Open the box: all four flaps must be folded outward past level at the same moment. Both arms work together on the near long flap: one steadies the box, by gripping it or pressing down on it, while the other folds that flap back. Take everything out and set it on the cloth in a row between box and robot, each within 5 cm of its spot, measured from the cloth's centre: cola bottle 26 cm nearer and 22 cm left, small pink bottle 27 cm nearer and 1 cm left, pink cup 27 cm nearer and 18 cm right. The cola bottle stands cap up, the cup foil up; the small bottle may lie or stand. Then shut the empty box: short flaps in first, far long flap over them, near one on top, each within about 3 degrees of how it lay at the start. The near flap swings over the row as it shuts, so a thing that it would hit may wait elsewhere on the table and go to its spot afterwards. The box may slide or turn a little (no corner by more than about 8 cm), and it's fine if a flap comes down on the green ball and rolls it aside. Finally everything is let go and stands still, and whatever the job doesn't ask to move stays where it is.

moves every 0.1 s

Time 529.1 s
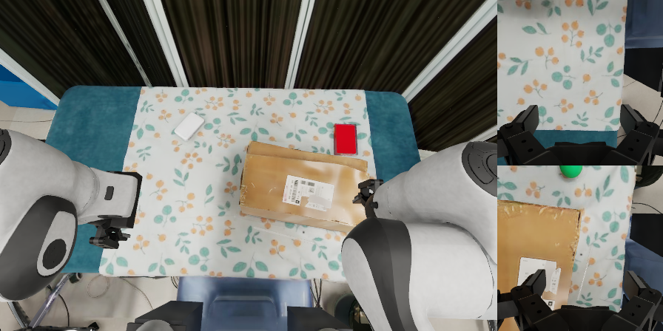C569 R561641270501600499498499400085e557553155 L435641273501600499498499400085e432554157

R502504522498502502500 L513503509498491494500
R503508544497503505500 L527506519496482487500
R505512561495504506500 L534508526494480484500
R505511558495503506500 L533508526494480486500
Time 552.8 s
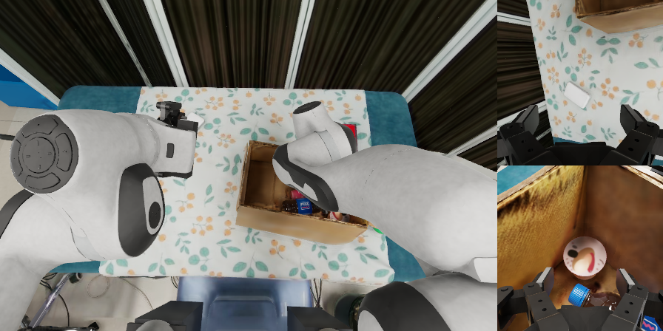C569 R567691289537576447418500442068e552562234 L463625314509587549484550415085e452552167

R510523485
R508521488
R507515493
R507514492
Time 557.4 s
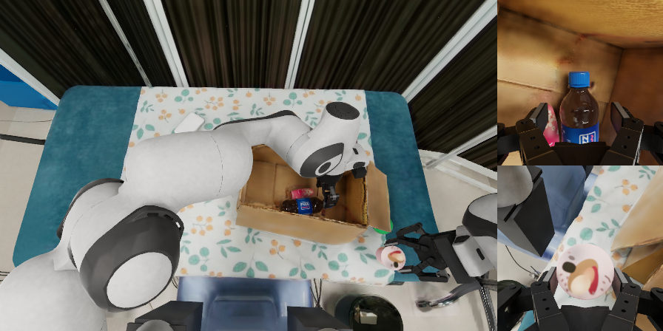C569 R596679251444582489468491594058e570548193 L559692297510595469510468406066e457588259

R498551490491521507490 L495495502
R498551492491520507490 L497496499
R498540496495512505490 L502502496
R500529501499504502490 L501502498
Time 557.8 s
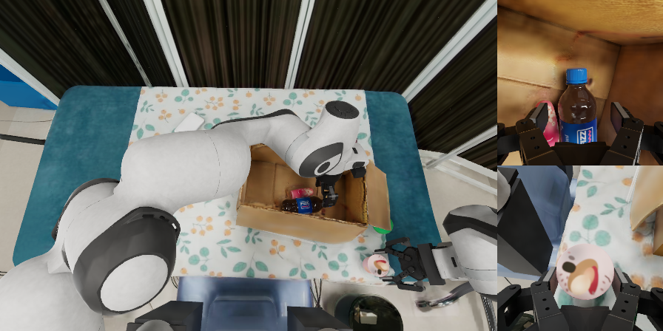C569 R596699247436577493491501600058e577553213 L558691297510595470510469406066e456587258

R499514506
R498509504
R500504502
R500502502
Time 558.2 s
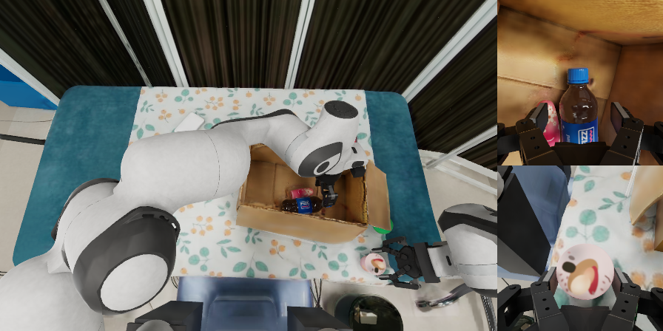C569 R595702248436576494491501600058e578555217 L558691298510595470510469406066e456587258

R500502502
R500502502
R500502502
R500502502
R500502502
R500502502
R500502502501500500522 L501510498500495490500
R500501502501500500522 L502520496499490479500
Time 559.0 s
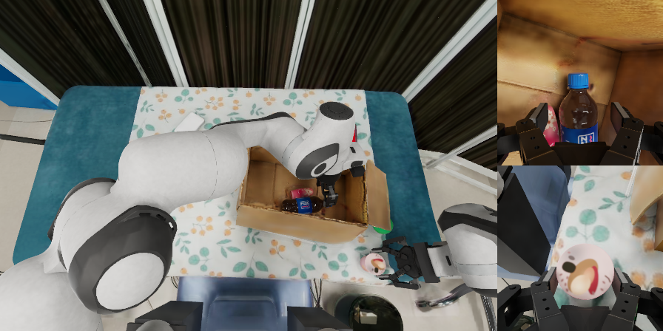C569 R595702248436576494491501600061e578555217 L559693298520594471512468406066e453587259

R500501502501500500522 L500528493498490479500
R499500502501500500516 L501526491498494485500
R504491502501500500507 L514518492499498493500
R510483502 L514516492
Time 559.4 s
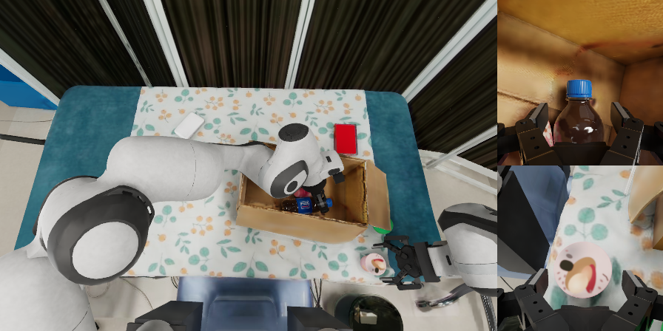C569 R596702249436577494491500600080e578555217 L560702294539587471513464408066e445591263

R517472501 L500513496500501505500
R519469500 L491509500500502508500
R511481499 L485504500499504511500
R502494499 L486501500499504511500
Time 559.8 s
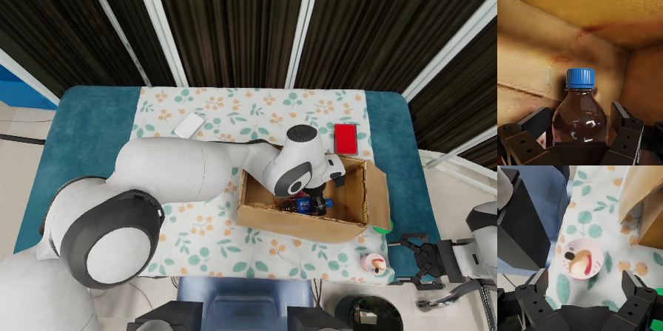C569 R602692249436576495491499600080e577552211 L557705293529591469513464408066e448590262

R497502498 L487501499499504511500
L486503498499504511500
L484504499498504511500
L483504500499504511500
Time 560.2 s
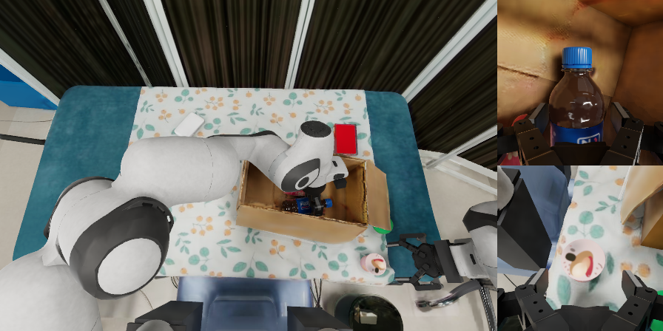C569 R602693249436577494491500600080e577552211 L551705292513593466513464408066e452589261

L485503501499504510500
L486501500499504510500
L492501500499502507500e510500496
L498500501e507499497
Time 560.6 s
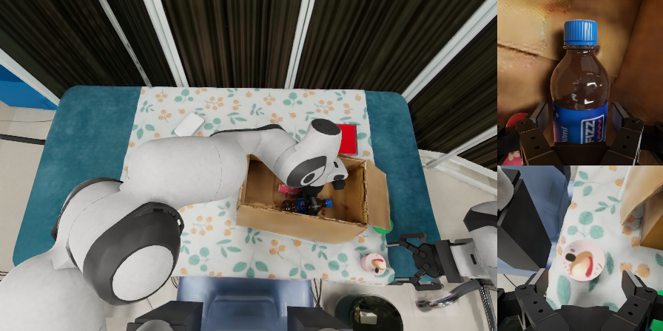C569 R602693249436576494491500600080e577552211 L547705291501593464513464408066e455589260

L501500500500500500460
L500500501500500500460
L500501501500500500460
L501501500500500500460
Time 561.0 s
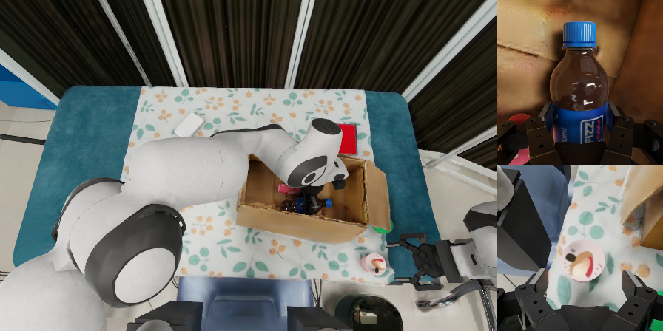C569 R602693249436576494491500600080e577552211 L547705292501593464513464408053e456589259

L501501500500500500460
L501501500500500500460
L501501500500500500460
hold
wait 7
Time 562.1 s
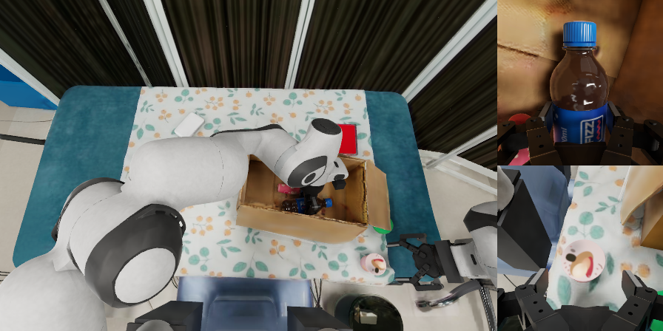C569 R602693249436576494491500600080e577552209 L547705292501593464513464408053e456588259

R492487505507491498466 L500487502
R484473510514482496466 L500473505
R478464514517480494469 L494458507
R478466511516480494478 L488453508500501500490
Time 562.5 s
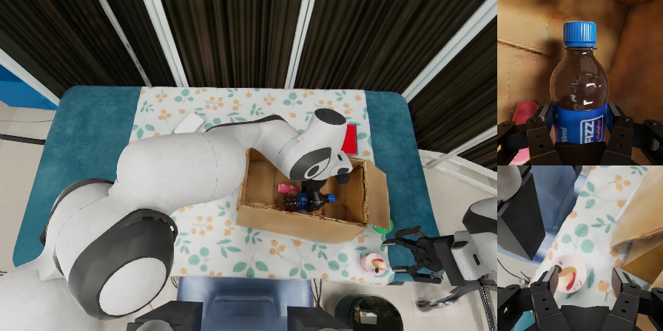C569 R596681253442581495467482592054e571548195 L546695294501594465513465407052e454584257

R481471509515479495487 L476454509499502499490
R480470511515478495500 L469454509499502499490
R480468511515478495500 L465450511499502499490
R480468510514478495500 L467449510500503499490
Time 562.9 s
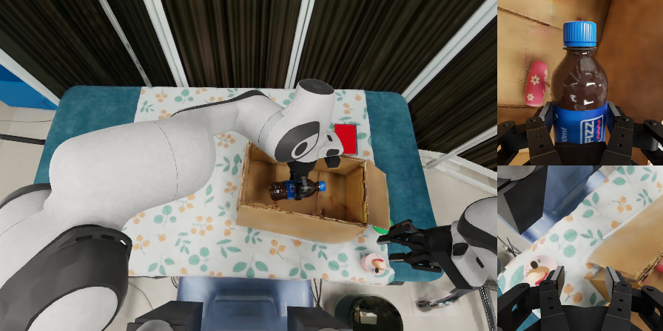C569 R588668257449586496437466570046e565547177 L533676299501593465510465407052e446573250

R480468511513477495500 L469451508499503499490e487473476
R480469512512477494500 L467452508499502499490e489475475
R480468512512477494500 L467454508500502498490
R480467511512476495500 L466457507500502497490
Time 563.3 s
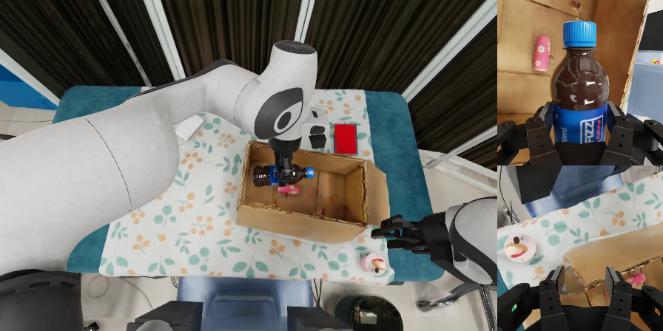C569 R580655262458591497415462537046e562549164 L520657303502594465506465407052e441563241

R480470511511476495500 L466468501500501494490
R480473513510476495500 L465475498501501491490
R479480515509476495500 L464487491502500487490
R480485515509475495500 L464494487503499485490
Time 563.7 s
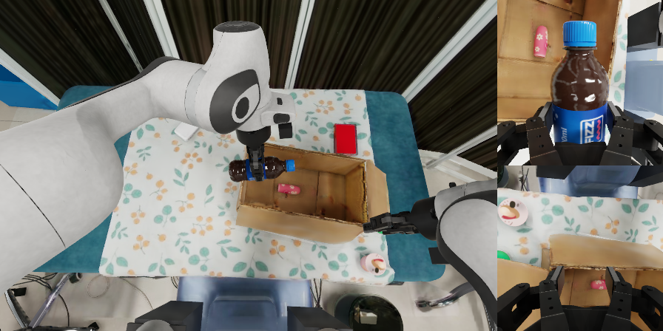C569 R571644267467594497406466498046e563551158 L506649303515593466499466406052e436554226

R480496518509475494500 L463505481504498482490
R479502520508475494500 L462511478504497480490
R478513522507475495500 L463520474504496476490
R478520525507475495500 L463526473505496474490
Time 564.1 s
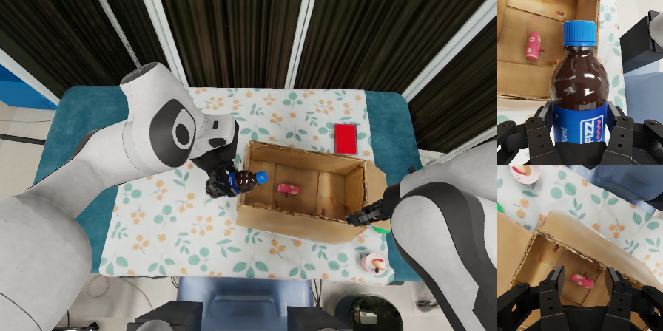C569 R562646275476597498412477459046e565550163 L490654294545585473494472404052e442548206

R478530527507474495500 L462529472506496473490
R476535527506474494500 L462528472505496474490
R476541529505475494500 L463525473505496473490
R477542530505475494500 L462524474505497473490
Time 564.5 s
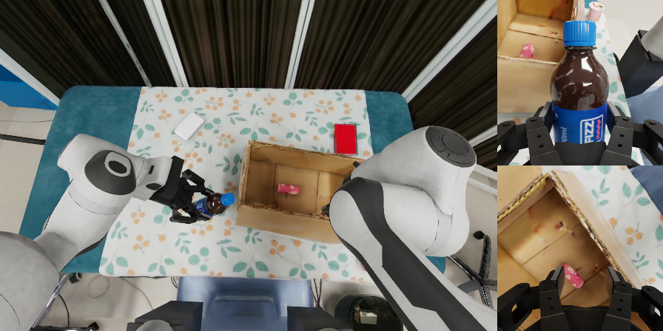C569 R553661286485599499433489427046e564547179 L474667282575564482491483402052e438548205

R477542530504474495500 L461525474504497473490
R477541530504474495500 L461526474504497473490
R476542531503474494500 L460525475504496473490
R476542530502474494500 L459525474504496473490
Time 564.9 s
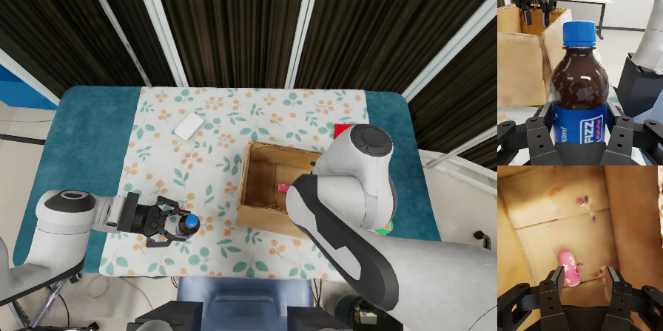C569 R543678297494600499466497406046e557548202 L457678270594532490492493401052e414554219

R477542530501474494500 L460524475505497473490
R477541531501474495500 L460524477505497474490e424554531
R487524519501485497500 L474523487502499484490e451544523
R495508507500496499500 L489522496501501493490
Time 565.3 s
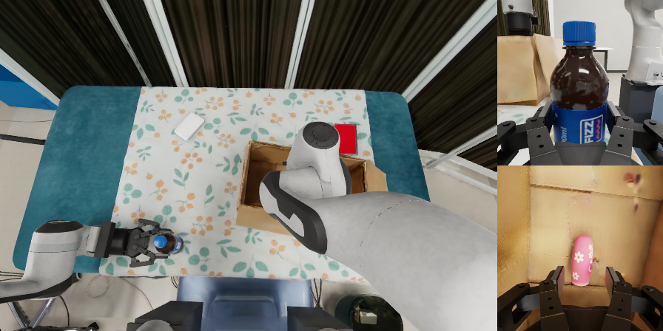C569 R536692307500600500493500400046e549553219 L444690261600504496496499400052e387572230

R502496499 L503512504
R501498498 L503507502
R499503499 L499503500
R499502500
